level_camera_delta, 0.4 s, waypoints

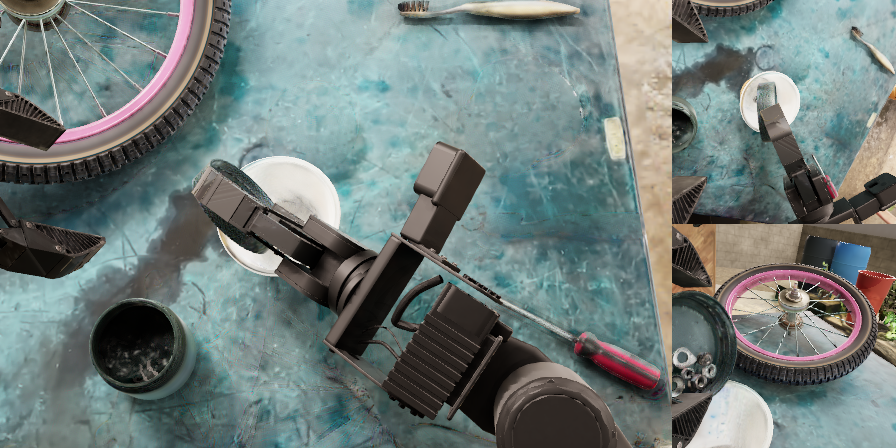R -114 722 241, -68 42 60, 48 87 -6, 91. L -209 629 211, 56 83 4, 42 -24 -87, 108. Camera 871, -4 96 29, 100 4 0

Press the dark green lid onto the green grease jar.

R504501504474510519493 L532526511496486481500
